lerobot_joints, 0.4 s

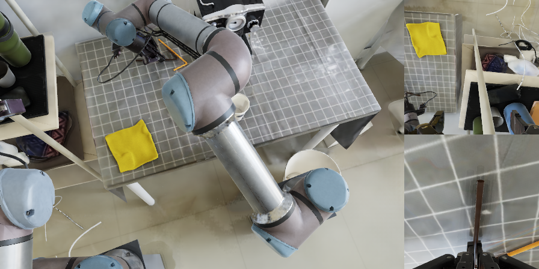R joints 110 -34 54 -86 -117 134, 673 -52 756, -18 -56 -81, 95 -31 0, 5. L joints 71 -126 112 -103 -81 -14, 377 357 1158, 48 0 -88, 3 100 1, 87. Camera -25 50 1743, 33 -13 -93, -36 -93 0
{"right_j1.pos": 109.6, "right_j2.pos": -33.8, "right_j3.pos": 53.6, "right_j4.pos": -86.4, "right_j5.pos": -117.1, "right_j6.pos": 133.6, "right_grip.pos": 6, "left_j1.pos": 71.1, "left_j2.pos": -126.0, "left_j3.pos": 111.8, "left_j4.pos": -102.7, "left_j5.pos": -81.4, "left_j6.pos": -14.4, "left_grip.pos": 100}

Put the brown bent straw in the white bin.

{"right_j1.pos": 110.8, "right_j2.pos": -34.1, "right_j3.pos": 43.9, "right_j4.pos": -76.3, "right_j5.pos": -116.7, "right_j6.pos": 134.6, "right_grip.pos": 0, "left_j1.pos": 71.1, "left_j2.pos": -126.0, "left_j3.pos": 111.8, "left_j4.pos": -102.7, "left_j5.pos": -81.4, "left_j6.pos": -14.4, "left_grip.pos": 100}
